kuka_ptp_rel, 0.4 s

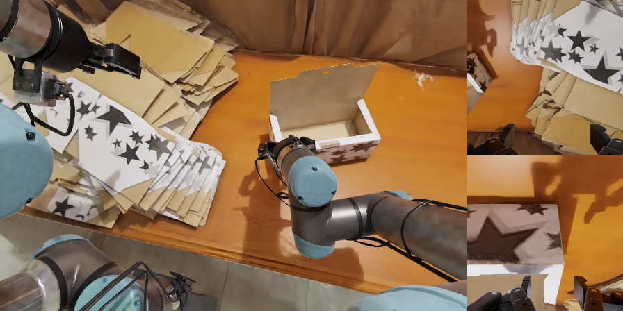R joints 111 -75 137 -198 -90 1, 468 38 118, 66 25 -71, -35 94 0, 55. L joints 72 -126 112 -103 -81 -16, 379 335 429, 48 0 -88, 0 100 0, 88. Camera 75 13 772, 44 19 -88, 22 -97 -10

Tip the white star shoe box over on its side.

R: PTP_REL {A1 -0.05, A2 1.65, A3 -0.75, A4 -0.91, A5 0.03, A6 -0.03}
